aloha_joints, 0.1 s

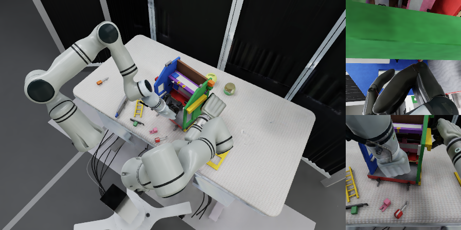R joints 65 -107 -3 -84 -26 104 -14, 477 -110 130, 45 70 -55, 85 -16 50, 18, tips -15 99 106, -32 116 132, -29 87 77, -41 86 60, -60 81 54. L joints -109 -84 -9 -100 -60 41 -138, 401 45 122, 84 52 -19, -11 -18 -98, 31, tips 17 93 113, 42 118 138, 36 84 80, 48 85 63, 64 81 53. Camera -136 -338 976, 46 31 -83, 57 -82 0
[-1.904, -1.468, -0.154, -1.744, -1.052, 0.715, -2.404, 0.30, 0.017, 0.093, 0.113, 0.042, 0.118, 0.138, 0.036, 0.084, 0.080, 0.048, 0.085, 0.063, 0.064, 0.081, 0.053, 1.139, -1.863, -0.052, -1.471, -0.460, 1.817, -0.242, 0.17, -0.015, 0.099, 0.106, -0.032, 0.116, 0.132, -0.029, 0.087, 0.077, -0.041, 0.086, 0.060, -0.060, 0.081, 0.054]

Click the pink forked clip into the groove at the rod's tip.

[-1.816, -1.444, -0.234, -1.766, -1.054, 0.720, -2.474, 0.37, 0.017, 0.093, 0.113, 0.042, 0.118, 0.138, 0.036, 0.084, 0.080, 0.048, 0.085, 0.063, 0.064, 0.081, 0.053, 1.139, -1.863, -0.052, -1.471, -0.460, 1.817, -0.242, 0.00, -0.015, 0.098, 0.106, -0.032, 0.115, 0.132, -0.029, 0.087, 0.077, -0.041, 0.086, 0.060, -0.060, 0.081, 0.054]
